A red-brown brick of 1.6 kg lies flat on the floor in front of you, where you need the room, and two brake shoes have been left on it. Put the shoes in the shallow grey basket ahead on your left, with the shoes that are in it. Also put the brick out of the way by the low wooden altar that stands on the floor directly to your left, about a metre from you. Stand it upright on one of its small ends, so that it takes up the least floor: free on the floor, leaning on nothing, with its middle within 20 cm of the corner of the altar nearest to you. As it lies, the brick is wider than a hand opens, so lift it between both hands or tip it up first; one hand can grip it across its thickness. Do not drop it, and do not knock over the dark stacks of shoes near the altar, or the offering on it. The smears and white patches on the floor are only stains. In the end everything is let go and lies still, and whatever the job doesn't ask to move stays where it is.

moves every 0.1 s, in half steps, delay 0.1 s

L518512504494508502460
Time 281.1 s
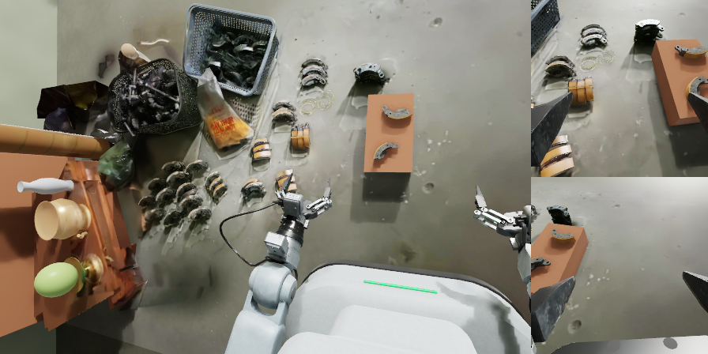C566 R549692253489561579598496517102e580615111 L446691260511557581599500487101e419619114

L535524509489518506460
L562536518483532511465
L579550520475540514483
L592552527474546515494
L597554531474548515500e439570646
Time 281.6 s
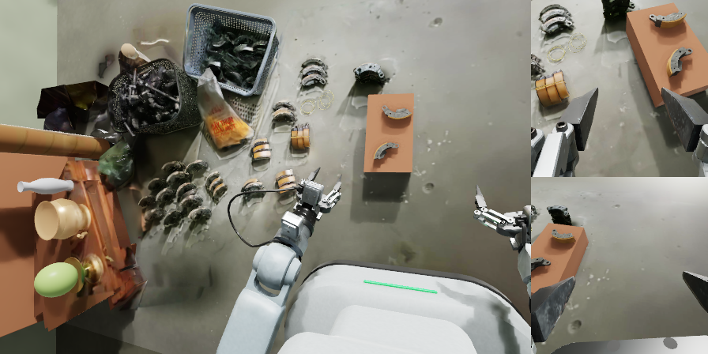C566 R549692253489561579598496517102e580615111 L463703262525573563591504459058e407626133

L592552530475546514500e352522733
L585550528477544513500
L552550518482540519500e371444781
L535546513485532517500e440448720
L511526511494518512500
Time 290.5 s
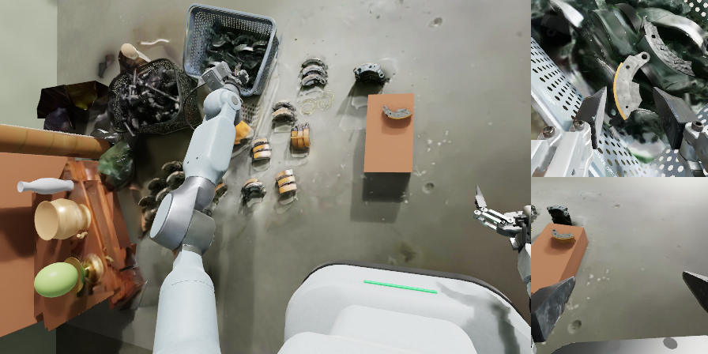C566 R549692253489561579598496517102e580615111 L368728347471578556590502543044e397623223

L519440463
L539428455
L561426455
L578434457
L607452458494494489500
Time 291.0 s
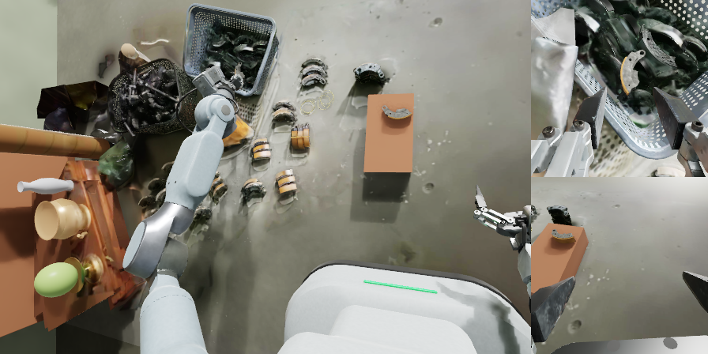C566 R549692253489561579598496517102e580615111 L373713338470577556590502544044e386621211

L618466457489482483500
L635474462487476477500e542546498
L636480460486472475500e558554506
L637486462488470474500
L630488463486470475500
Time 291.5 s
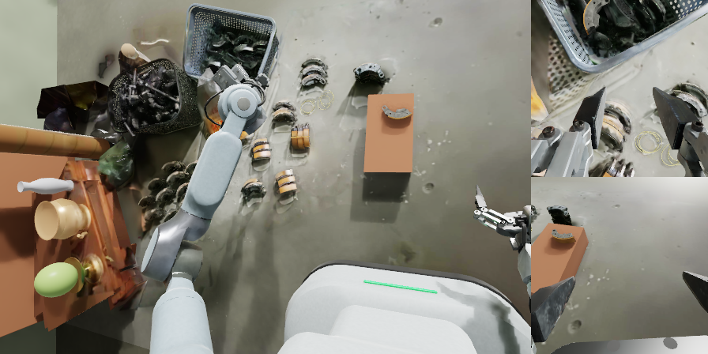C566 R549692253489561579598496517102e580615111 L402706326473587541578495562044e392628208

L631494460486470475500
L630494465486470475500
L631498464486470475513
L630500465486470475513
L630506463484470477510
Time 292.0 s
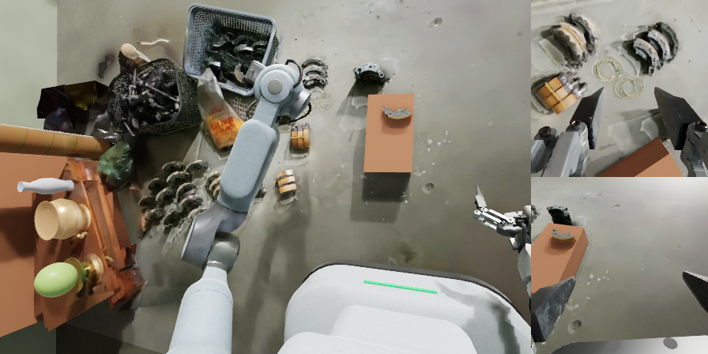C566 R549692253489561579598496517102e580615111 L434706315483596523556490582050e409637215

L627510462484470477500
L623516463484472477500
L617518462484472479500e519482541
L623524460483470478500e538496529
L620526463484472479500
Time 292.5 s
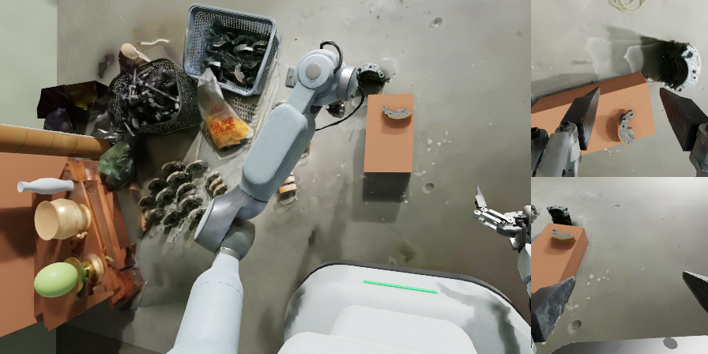C566 R549692253489561579598496517102e580615111 L470710303503600506525494597057e420637223

L613528463485472481500
L606530464485474481500
L577526468488480484500e528504504
L552520475491486489500e506496508
L515512493496494498500
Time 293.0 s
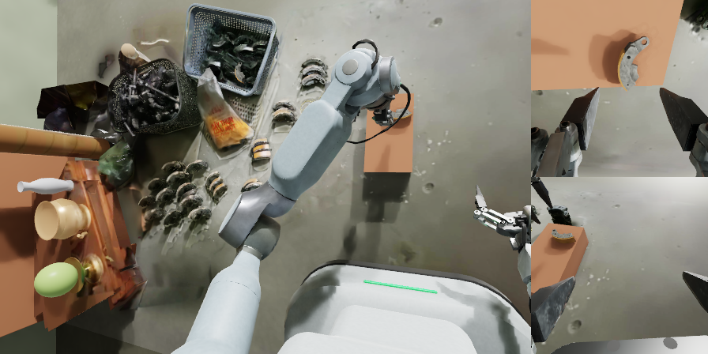C566 R549692253489561579598496517102e580615111 L494715295518598497505502600057e431639224

L504506499
hold
L500504497
L502502496
L502502496
L500502497
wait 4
L503518500
L506534501
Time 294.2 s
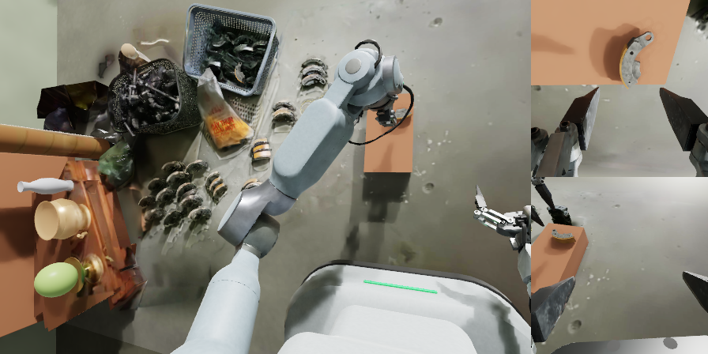C566 R549692253489561579598496517102e580615111 L495716295518598497505502600057e431639225

L509550498
L509558498e509498505
L506554498e506496508
L497548502
L502538503
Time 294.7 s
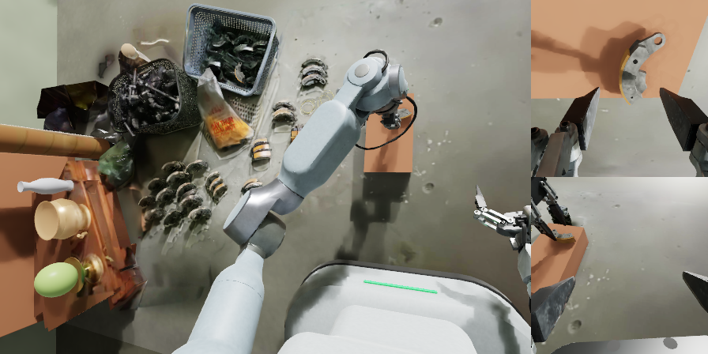C566 R549692253489561579598496517102e580615111 L497729295518598497504502600057e434639226

L507534499
L502520499
L499508496e494496505
L499502498500500500460e492494506
L495500504501500502460
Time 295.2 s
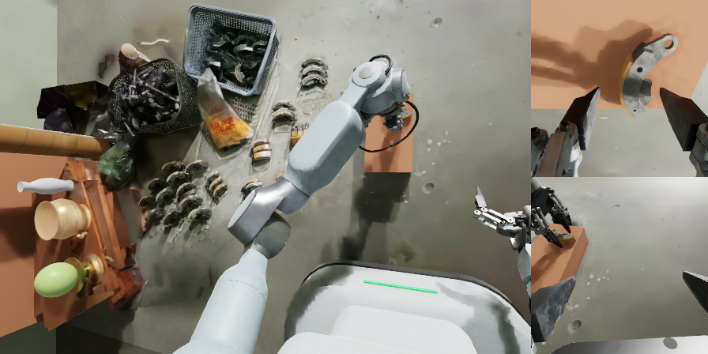C566 R549692253489561579598496517102e580615111 L498733294518598496505503600048e436639226

L498496507501500502460
L500498503500500500471
L500498503500500500472
L500498503500498500472
L498498504
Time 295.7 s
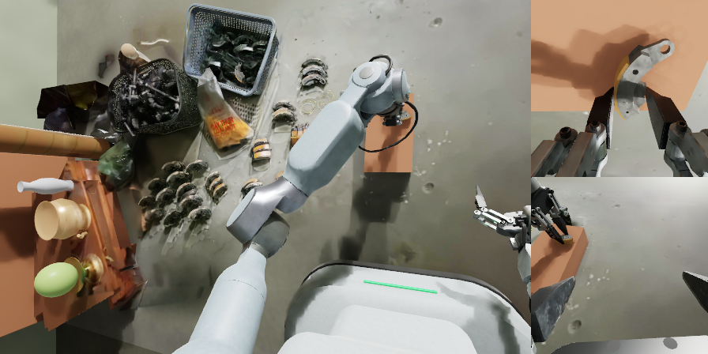C566 R549692253489561579598496517102e580615111 L498733295518598496505503600029e435639226

L498498504
L500498503
L500498503
L500498503
L500498503
L500498503
L500498503
hold
L495476504504506505490
L492454506506512508490
L481422515511520511490
L467404520514524515490
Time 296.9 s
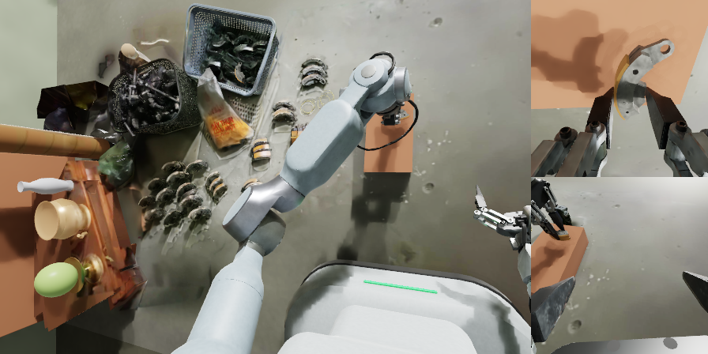C566 R549692253489561579598496517102e580615111 L495725295512599498511501599029e431636228

L438412531515528516490
L418428538516530518490e425450530
L392458543516530521490e420450521
L384474546516530521490
L379486546516530521490
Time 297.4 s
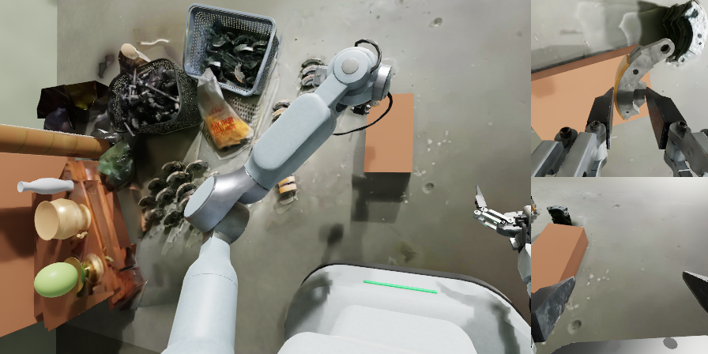C566 R549692253489561579598496517102e580615111 L473710306497599510536492593029e414626233

L379486546516530521490
L379486546516530521490
L379486546516530521490
L376490545514530522490
L376492545513530520490
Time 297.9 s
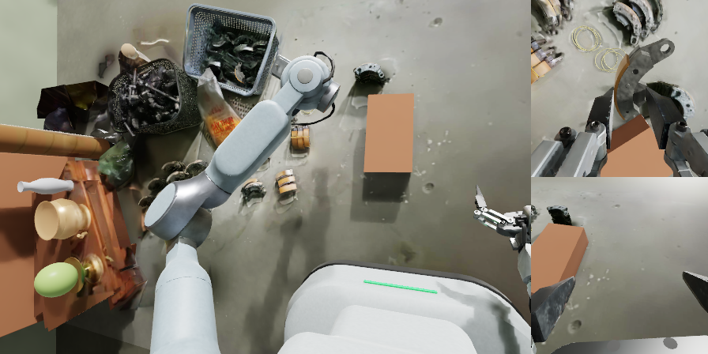C566 R549692253489561579598496517102e580615111 L441706319484595526562489578029e398618229

L376494545513530520490
L373498545514530522490
L372504543514530522490
L372508541514528522490
L369516540514528522490
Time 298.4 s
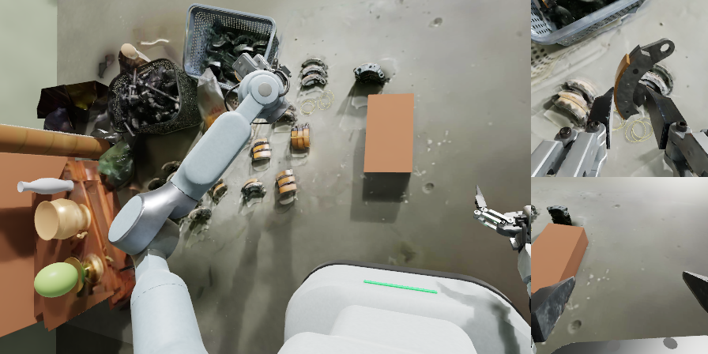C566 R549692253489561579598496517102e580615111 L414705331478588543581492558029e387611224

L372524541512528521490e476494473
L380530535510524520490e488502479
L390534532511520517490
L411544526504512512490
L430550524
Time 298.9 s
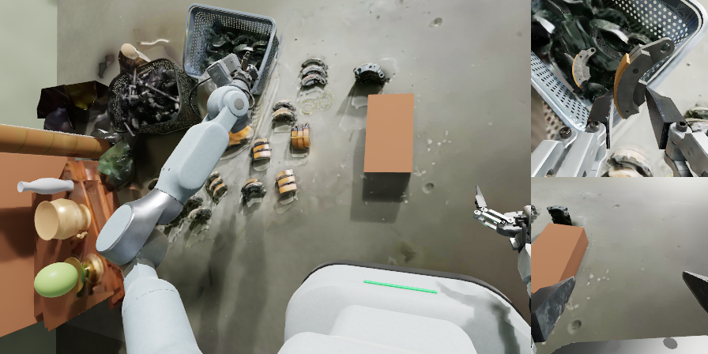C566 R549692253489561579598496517102e580615111 L386711343476578558593501537029e384610221

L458556530
L472560532
L477554523
L475542517
L477530516
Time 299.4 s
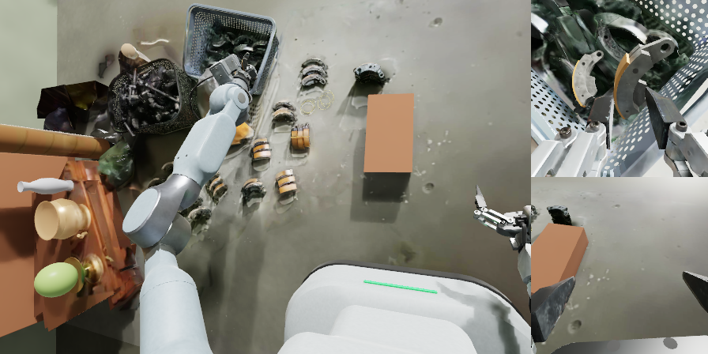C566 R549692253489561579598496517102e580615111 L382724350476578558593501536029e393615227

L481526512
L488514507
L490502503
L492496503
L497496502
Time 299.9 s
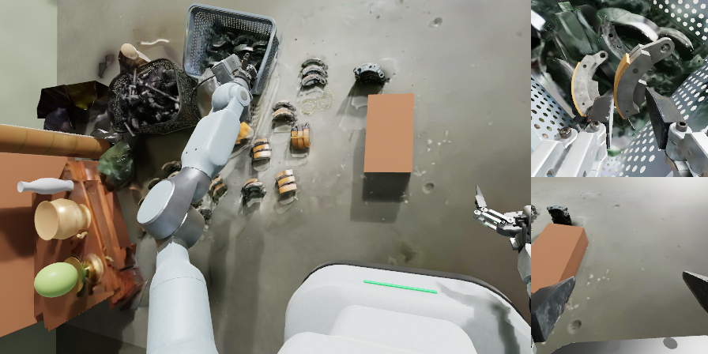C566 R549692253489561579598496517102e580615111 L379728351475578558593502537029e398617231

L496498501
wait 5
L498498501500500500517
L498498501500500500517
L500500500500500500515
L500502497500500500506
hold
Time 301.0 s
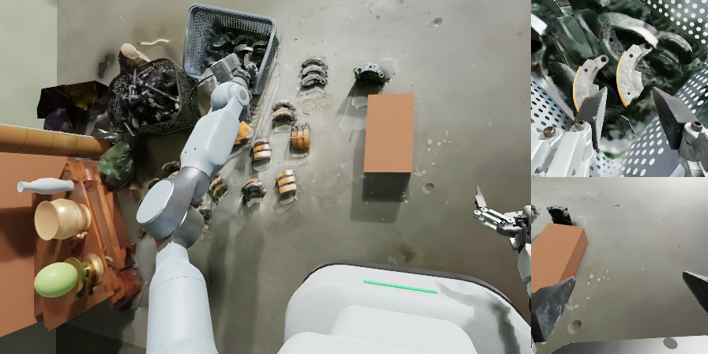C566 R549692253489561579598496517102e580616111 L379727352475578558593502537044e398617231

L500504497
L503504498
R492506503500492497460 L506486485
R486510505501482494460 L512468473
R482516509499474493460 L527446456
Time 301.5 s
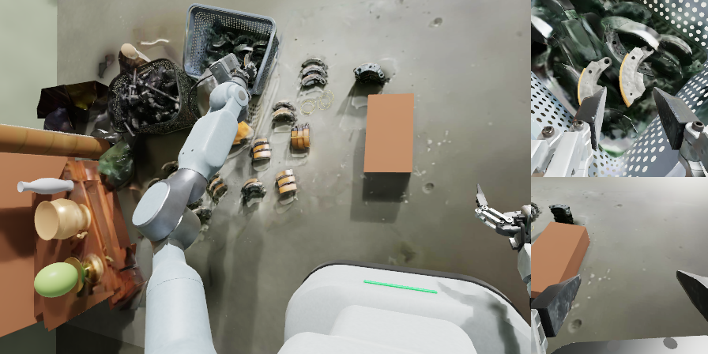C566 R548693254485561578597494523073e584616113 L377723350474577558592503538044e393614227

R479520512500472490460 L546436445
R474524515500466487460 L571440438499506496460
R468528514500460487460 L583452434499508496460
R472530516499458486466 L593474431493530498465
R472530516499458486479 L591488432489552499484e458470452
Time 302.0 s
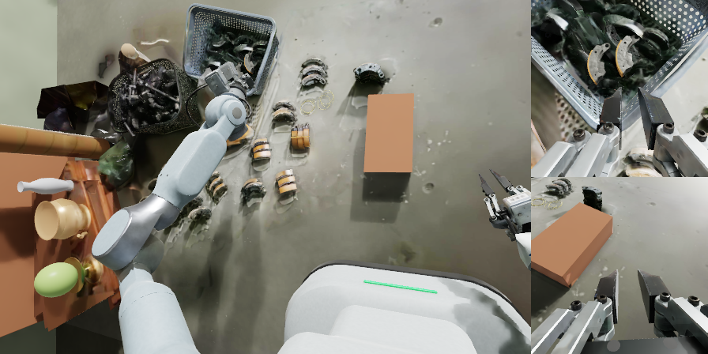C566 R541698256470563572586486549014e596619123 L388710337477578559594503534008e379607216

R472528516500460487494 L580498430486558501500e464470457
R472530516500460487500 L580502430486556501500
R469530516500458487500 L585504434487558500500
R471530518502458486500 L581506432487558500500
R473530518502460486500 L577508433486558501500
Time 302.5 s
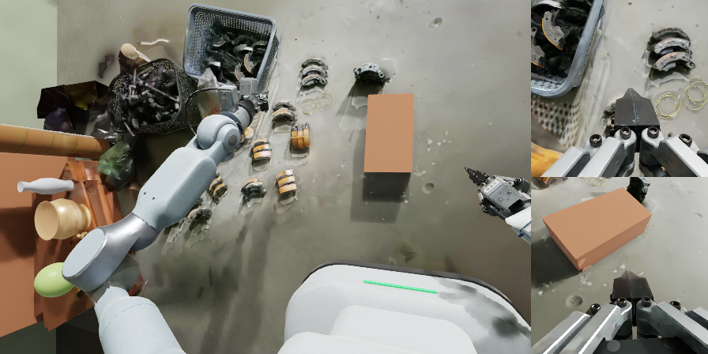C566 R533705259453568557560478577000e608623141 L410709323506584555598505483000e371599209

R472530516500460487500 L578510434486558501500
R473530518500460487500 L581512435488558501500
R475530520502458486500 L580514430491558502500
R473530518501458484500 L588520424496558501500
R475530520499460486500 L597522423497558500500
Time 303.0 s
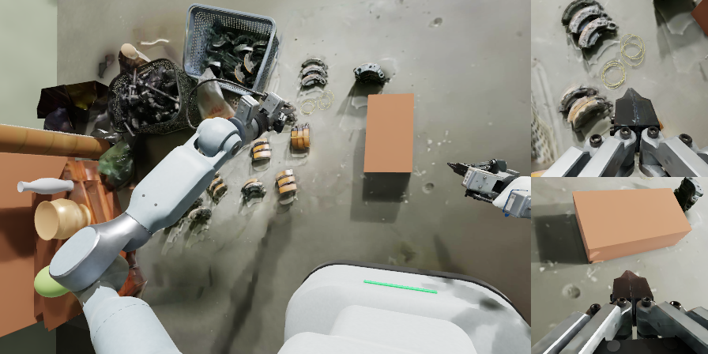C566 R526713261444574537525472593000e612628161 L432712306529588537576503435000e370595210

R472530519500460487500 L600528417497560500500
R472530519500460487500 L596530421498560501500
R473530518500460487500 L593534421498558501500
R475530520501460489500 L596536421497558500500
R479528516501468489500 L588536427497554500500e533534533
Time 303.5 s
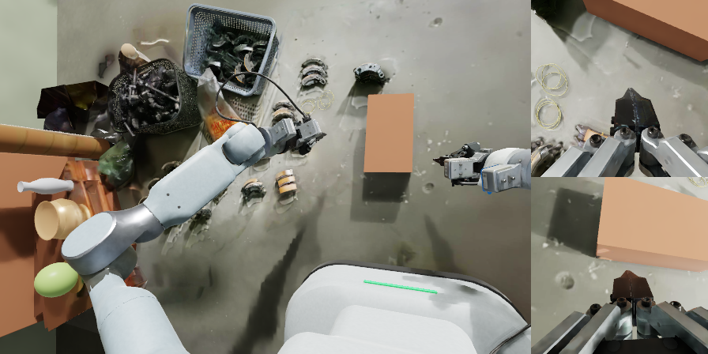C566 R518722264443581514483472594000e608633182 L460720283544589514526503403000e375598218

R483524513500474490500 L577536436498550501500e536536530
R486516508499480493500 L556528452498536501500
R492512509499486496500 L541520461498524501500
R498506504500492497500 L517512482500512500500
R500504503 L507504492
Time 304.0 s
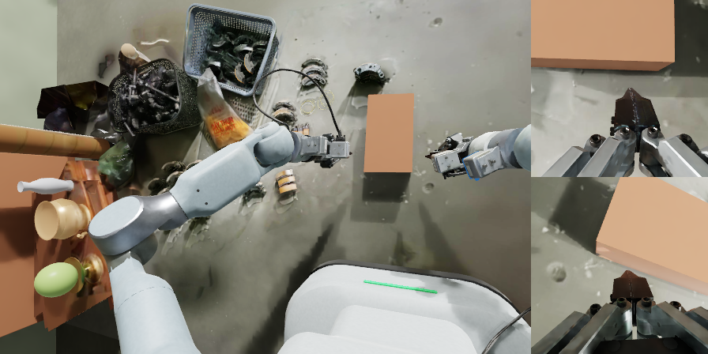C566 R516725265446584505467473590000e604635192 L474725272545589501497502400000e382603224

hold
hold
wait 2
R496520501 L503524498
R493542501 L509546498
R490568497 L511572494
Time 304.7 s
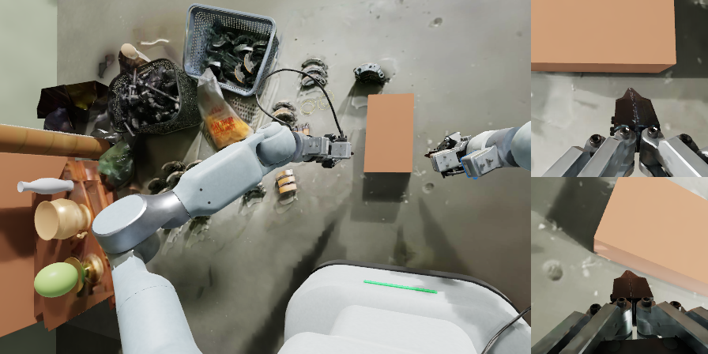C566 R515729266446584505466472590000e602637194 L475729272546589501496503400000e384606225

R492582499 L509586495
R492568496 L506570495
R495548496 L506550495
R486522501 L514524499
R478508502 L525510496
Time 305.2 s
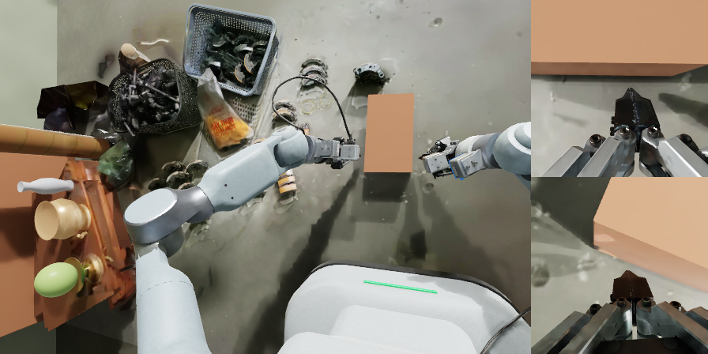C566 R512743265446584505466473590000e595641195 L478743271546589501496503400000e391613227

R474498502 L528500496
R474494502 L531494494
R473488501 L534488494e506512495
R467482500 L541484494e508512497
R457476500 L551480494
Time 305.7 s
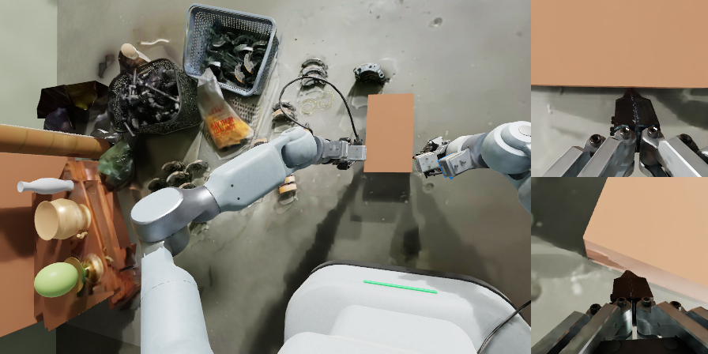C566 R509743266449586505466474591000e593642196 L481743271543590501497502400000e393615228

R448472502502498506500 L561476494498502494500
R450472501502498509500 L559476492498502491500
R450472501502498509500 L558476493500504490500
R450472501503498510500 L558476493501504489500
R450472501503496510500 L558476493500504487500
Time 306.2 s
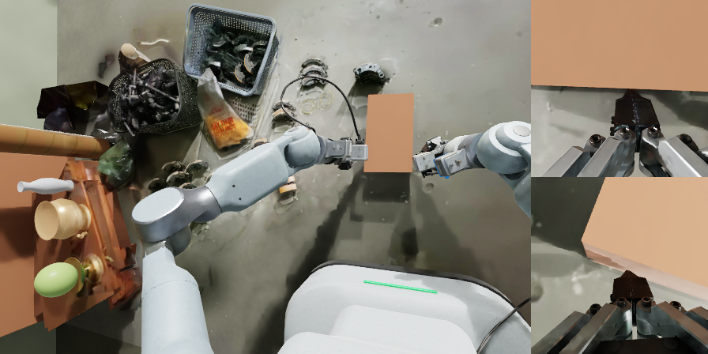C566 R509743266451587505467476591000e592642196 L481743271540592501498502400000e393615228

R450472501503496510500 L558476493500504487500
R450472501501496512500 L558476493500504487500
R450472501501496512500 L558478493500504487500
R450474501503496510500 L558478493499504488500
R450474501504496512500 L558476493499504488500
R450472501503496513500 L558476493499504488500
R447462500501496512500 L559468492500504487500
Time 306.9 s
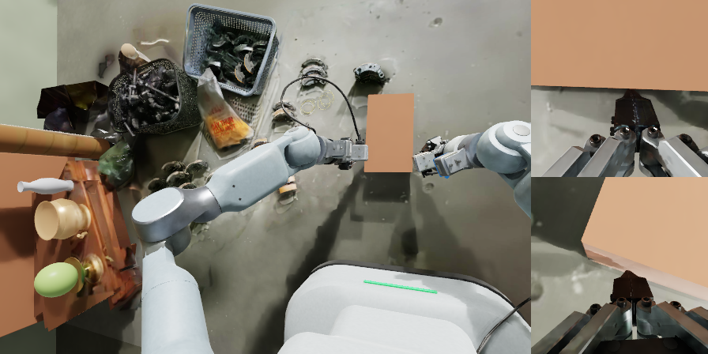C566 R509743266451587505466476591000e592642197 L481743271540592501498502400000e393615227

R446454502501498512500 L562458492500504487500
R446438502504498512500 L561442494499504488500
R448426505504498512500 L560430496499504488500
R449412506503496513500 L560418499500504487500
R451406505503496513500 L558410500500504487500
